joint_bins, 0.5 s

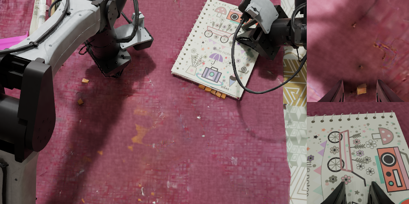R joints 5 124 79 -12 -38 -46, 487 -145 25, 38 64 -67, 87 -49 3, 29. L joints -18 129 101 -62 0 38, 410 152 13, 0 0 -100, -83 -56 1, 35. Camera 1 -2 840, 36 7 -93, 2 -100 -6

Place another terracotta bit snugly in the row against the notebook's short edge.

128 128 128 128 128 128 75 128 128 128 128 128 128 92
